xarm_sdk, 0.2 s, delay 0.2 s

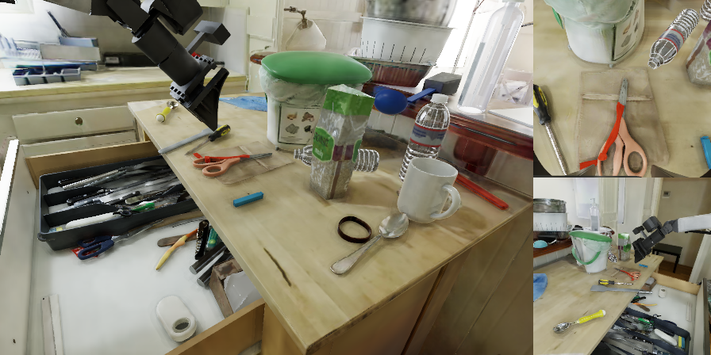R 547 -141 114, 67 -18 -72, -25 -97 0, 60. Camera 179 -634 319, 67 57 -48, 68 -73 6
arm.set_servo_cartesian([547.2, -140.5, 114.1, 179.9, -44.1, -14.6])
arm.set_gripper_position(685)

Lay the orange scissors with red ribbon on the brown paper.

arm.set_servo_cartesian([549.7, -140.8, 129.1, 180.2, -46.5, -14.3])
arm.set_gripper_position(682)
